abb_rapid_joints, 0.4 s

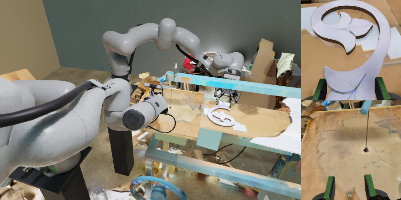R joints 106 -67 -104 -164 -14 177 -81, 333 5 104, -2 89 -45, 100 2 -1, 38. L joints -123 -84 111 -82 21 112 98, 662 246 18, -12 -81 -57, -99 12 4, 61. Camera 533 -734 652, -25 79 -56, 95 30 0
T_ROB_R: MoveAbsJ [105.9,-66.6,-104.5,-163.9,-14.2,177.2,-81.5], vmax, fine, tool0;
T_ROB_R: g_MoveTo 38.0;
T_ROB_L: MoveAbsJ [-123.2,-83.7,110.7,-82.1,21.2,112.4,97.7], vmax, fine, tool0;
T_ROB_L: g_MoveTo 60.9;

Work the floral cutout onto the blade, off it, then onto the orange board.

T_ROB_R: g_MoveTo 38.3;
T_ROB_L: MoveAbsJ [-125.1,-83.7,111.7,-79.1,19.5,113.2,100.3], vmax, fine, tool0;
T_ROB_L: g_MoveTo 78.4;
